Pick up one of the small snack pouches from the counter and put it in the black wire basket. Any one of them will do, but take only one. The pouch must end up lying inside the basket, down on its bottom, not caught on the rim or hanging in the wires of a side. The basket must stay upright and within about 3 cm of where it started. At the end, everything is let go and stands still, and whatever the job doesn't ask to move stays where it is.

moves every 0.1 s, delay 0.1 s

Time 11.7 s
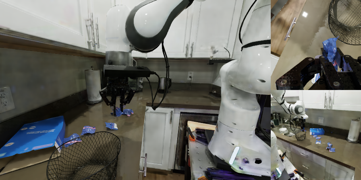C513 R485549349497600500407497464022e594429345

R478499467501502497490
R475500463501502497490
R480500472502502497490
R480508473502502497490
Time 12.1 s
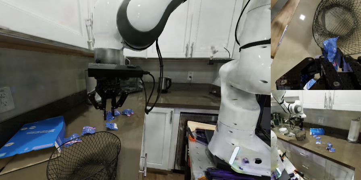C513 R479549338497600498407497464022e588429346

R479514474502502497490
R477520470502502497490
R480516476502501498490
R481524479
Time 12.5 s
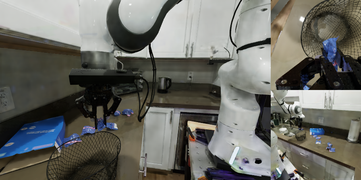C513 R475552330499600498407499464022e580431347

R482532483
R482539483
R485531487
R488535491
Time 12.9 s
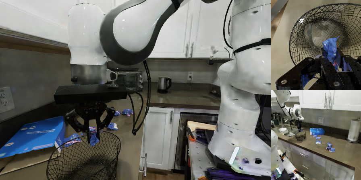C513 R471561325500600498407499464022e572434348

R489538496
R491542498
R492534500
R493532500
